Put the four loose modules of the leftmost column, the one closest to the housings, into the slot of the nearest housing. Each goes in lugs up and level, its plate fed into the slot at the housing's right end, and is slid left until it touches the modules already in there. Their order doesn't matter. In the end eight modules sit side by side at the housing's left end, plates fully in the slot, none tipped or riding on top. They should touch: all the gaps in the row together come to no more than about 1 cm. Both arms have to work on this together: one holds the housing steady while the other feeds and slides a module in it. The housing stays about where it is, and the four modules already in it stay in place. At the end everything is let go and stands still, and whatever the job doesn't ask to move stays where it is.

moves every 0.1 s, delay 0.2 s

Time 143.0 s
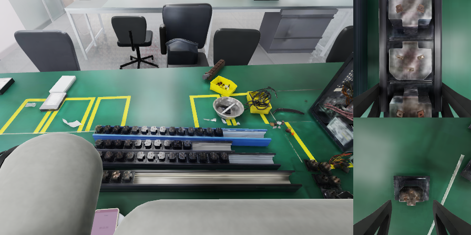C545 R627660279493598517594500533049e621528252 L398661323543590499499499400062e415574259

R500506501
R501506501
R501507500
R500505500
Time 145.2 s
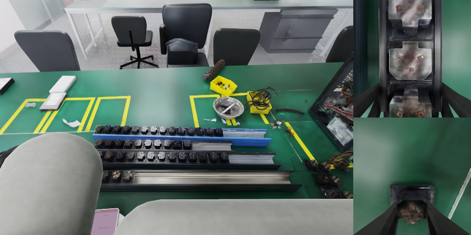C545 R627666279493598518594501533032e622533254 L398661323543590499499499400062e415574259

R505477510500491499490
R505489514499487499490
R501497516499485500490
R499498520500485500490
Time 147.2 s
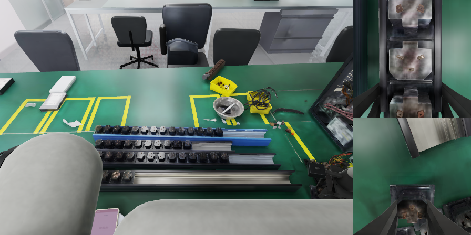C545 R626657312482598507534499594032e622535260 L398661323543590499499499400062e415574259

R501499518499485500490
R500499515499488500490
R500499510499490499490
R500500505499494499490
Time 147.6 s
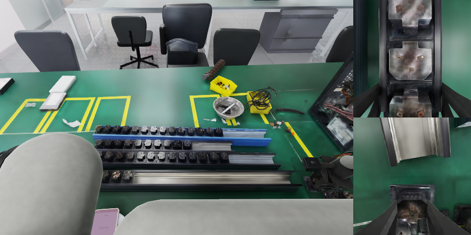C545 R626657320481598504515499599032e622539263 L398661323543590499499499400062e415574259

R499498504500495500490
R499496504500495499490
R499496505499494499490
R498496505499495499490
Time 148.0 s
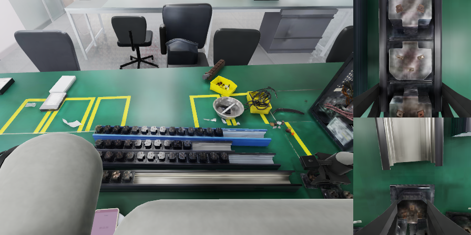C545 R625657323480598503506499600032e621541264 L398661323543590499499499400062e415574259

R497496503
R497496499
R499496499
R501497499
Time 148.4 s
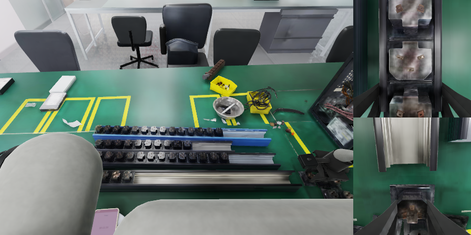C545 R623656325480598502502498600032e621541265 L398661323543590499499499400062e415574259

R505498498
R505498498
R505498498
R505498498
R504498498
R503498498
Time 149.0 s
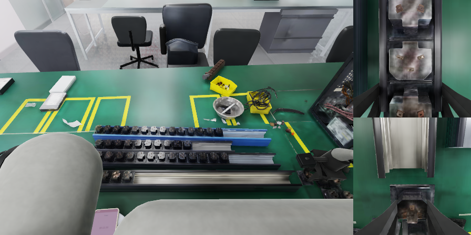C545 R622656325480598502501498600032e621541265 L398661323543590499499499400062e415574259

R501499499
hold
hold
hold
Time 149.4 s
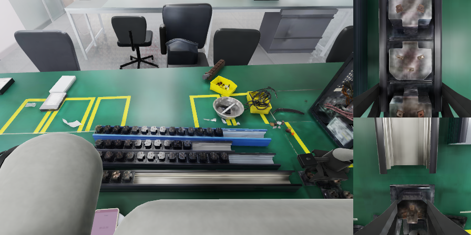C545 R623656324481598501501499600032e621541265 L398661323543590499499499400062e415574259

R498498499
R496497499
R494497500
R495496501
R495496500
R495496500
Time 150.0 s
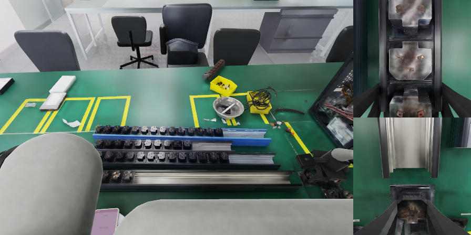C545 R621655324481598501501499600032e621540264 L398661323543590499499499400062e415574259

R497497501
R498498502
R500498501
R499498501
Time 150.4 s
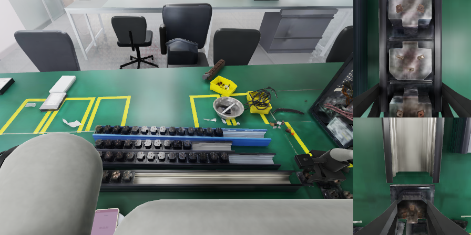C545 R620655323481598500500500600032e621539264 L398661323543590499499499400062e415574259

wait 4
R499498502
R498498502
R496498502
R495498501
R496498500
R497498499
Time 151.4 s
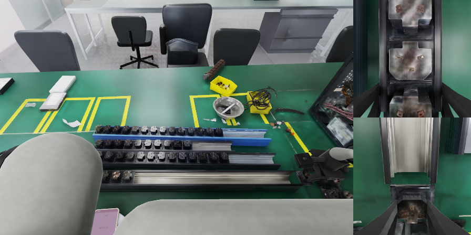C545 R619654324481598501500499600032e621539264 L398661323543590499499499400062e415574259

R496498499
R495498500
R495498501
R497499501
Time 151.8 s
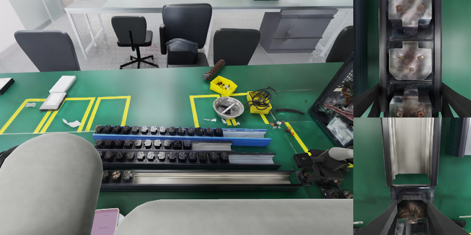C545 R618654324482598500501500600032e621538264 L398661323543590499499499400062e415574259

hold
hold
R494499500500500500508
R489499500
R479499501
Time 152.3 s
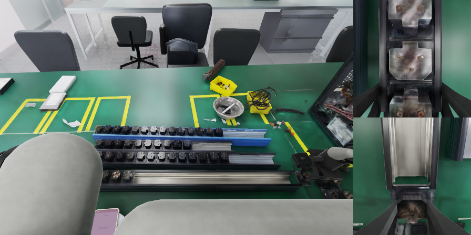C545 R617654324482598501501500600032e621538264 L398661323543590499499499400062e415574259

R475499501
R468498501
R466498502
R464499502
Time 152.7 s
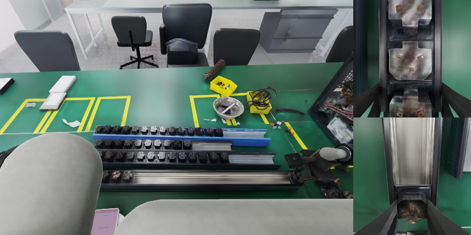C545 R610654323482598500501500600032e621537264 L398661323543590499499499400062e415574259

R462499503
R463499502
R463498502
R462498502
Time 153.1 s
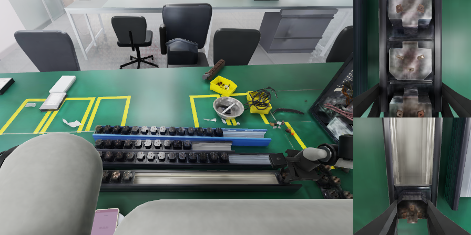C545 R597654323482598500501500600032e620538265 L398661323543590499499499400062e415574259

R462498503
R462499503
R462499502
R462498502
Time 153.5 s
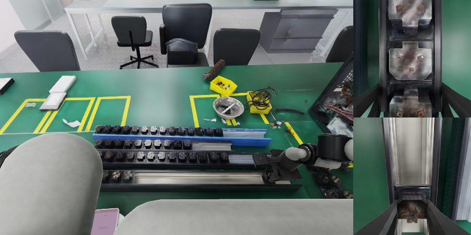C545 R584654323482598500501500600032e619541267 L398661323543590499499499400062e415574259

R462498502
R462498502
R461498501
R461498501
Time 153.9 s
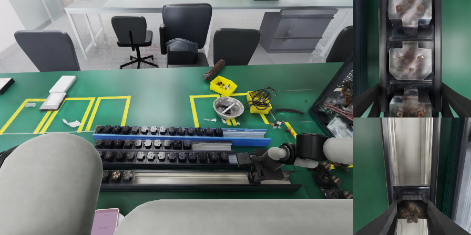C545 R571654324483598500502500600032e618545271 L398661323543590499499499400062e415574259

R461498502e492520510
R460498501e491521511
R456498501
R457498501
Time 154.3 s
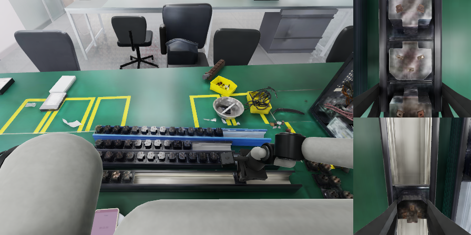C545 R558654324483599500502500600032e615551275 L398661323543590499499499400062e415574259

R458498501
R457498501
R457497501
R459497502
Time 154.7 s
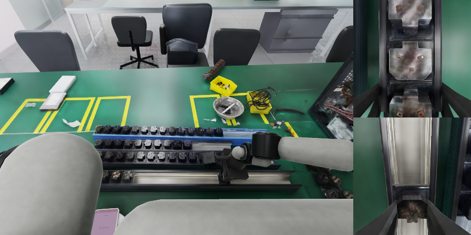C545 R543653324483599500502500600032e609559280 L398661323543590499499499400062e415574259

R460497502
R461498502
R461498502
R462497502
